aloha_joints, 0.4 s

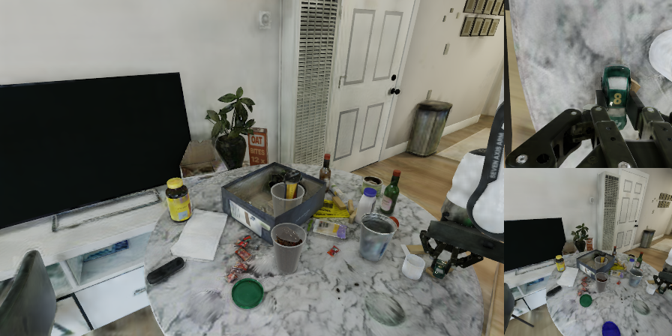R joints -22 23 0 -170 -1 194 63, 257 -101 30, 0 0 -100, 99 11 0, 26. Camera 259 603 592, 66 -61 -45, -69 -72 -3
[-0.380, 0.405, 0.004, -2.969, -0.016, 3.388, 1.091, 0.29]

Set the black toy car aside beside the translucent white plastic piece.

[-0.340, 0.221, 0.016, -3.000, 0.042, 3.169, 1.133, 0.00]
